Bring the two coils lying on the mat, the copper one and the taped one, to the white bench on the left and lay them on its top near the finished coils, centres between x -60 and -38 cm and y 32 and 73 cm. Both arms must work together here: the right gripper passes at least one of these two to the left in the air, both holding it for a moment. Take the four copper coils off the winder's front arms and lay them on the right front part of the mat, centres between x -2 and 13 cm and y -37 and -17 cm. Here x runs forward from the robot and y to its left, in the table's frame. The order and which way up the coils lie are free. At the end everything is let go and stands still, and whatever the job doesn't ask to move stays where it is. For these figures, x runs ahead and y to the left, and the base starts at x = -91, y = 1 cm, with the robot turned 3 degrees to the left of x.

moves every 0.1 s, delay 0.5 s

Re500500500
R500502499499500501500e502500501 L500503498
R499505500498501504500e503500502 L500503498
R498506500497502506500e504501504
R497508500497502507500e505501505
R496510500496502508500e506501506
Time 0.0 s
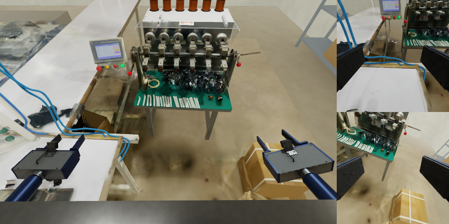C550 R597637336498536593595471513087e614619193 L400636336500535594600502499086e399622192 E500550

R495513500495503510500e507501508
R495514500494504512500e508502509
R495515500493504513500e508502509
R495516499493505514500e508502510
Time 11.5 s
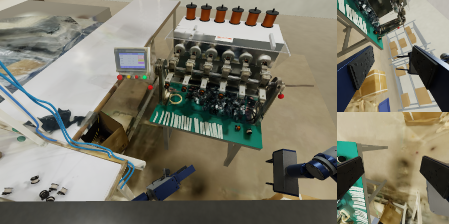C550 R613690318514594531478534408087e644620236 L521668316583509555530410470056e404639229 E500550

B518493511
B518493511
B517493511
B517493511
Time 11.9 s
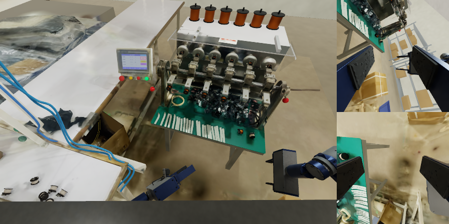C549 R610685317514594531478534408087e642615235 L519663315583509555530410470056e402634227 E500550

B517493511
B517493511
B518493511
B518493511
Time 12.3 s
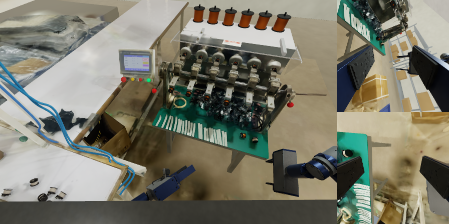C549 R613685319513594531479534408087e645616237 L522664316582509556531410470056e405635227 E500550

B518493511
B518494511
B517494511
B517494511
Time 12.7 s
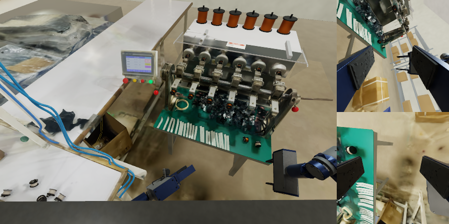C550 R610688316514594531479534408087e642618234 L519666313582509556531410470056e402637225 E500550

B517493511
B518493511
B518493511
B518493511
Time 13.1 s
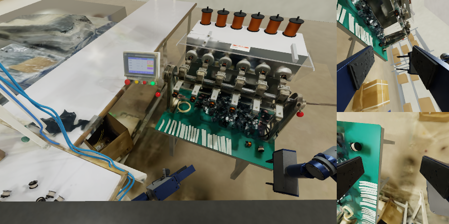C549 R609685318514594531479534408087e642616236 L518664315582509556531410470056e402635226 E500550

B518493511
B517493511
B517494511
B517494511
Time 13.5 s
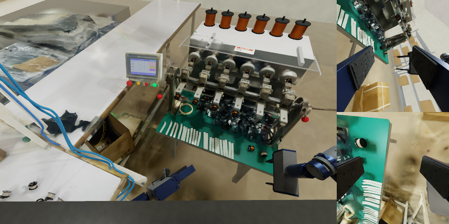C550 R611685317513594532481534408087e644616236 L520664313581509557531410470056e405635222 E500550

B518494511
B518494511
B518494511
B518494511
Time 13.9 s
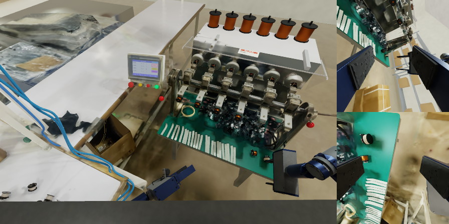C550 R607687314514594531479534408087e639618233 L516666312583509556530410470056e399637224 E500550

B518494511
B514496508
B509498505
hold
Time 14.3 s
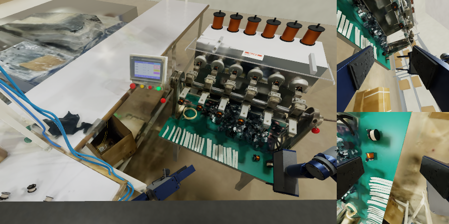C550 R611682321514594531479534408087e643613240 L520661319582509556530410470056e403632231 E500550

hold
hold
hold
R504507506497500500473
